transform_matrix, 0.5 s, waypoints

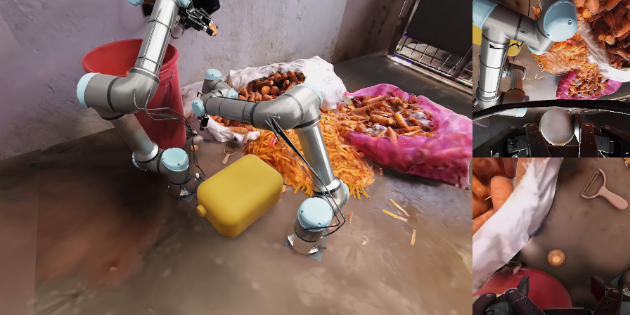R 300 383 176, -15 27 -95, -77 -64 -7, 87. L 334 281 668, 15 -84 -53, 98 17 0, 48. Camera -554 -269 980, 63 32 -71, 45 -89 0
right matrix: 0.625 -0.766 -0.148 0.300 -0.719 -0.639 0.274 0.383 -0.304 -0.065 -0.950 0.176; gripper: 0.087
left matrix: -0.088 0.985 0.149 0.334 0.518 0.173 -0.837 0.281 -0.851 0.004 -0.526 0.668; gripper: 0.048

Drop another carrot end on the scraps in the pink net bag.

right matrix: 0.562 -0.821 -0.097 0.270 -0.809 -0.571 0.140 0.387 -0.171 0.000 -0.985 0.100; gripper: 0.088
left matrix: -0.088 0.985 0.150 0.334 0.518 0.173 -0.838 0.281 -0.851 0.004 -0.525 0.668; gripper: 0.008
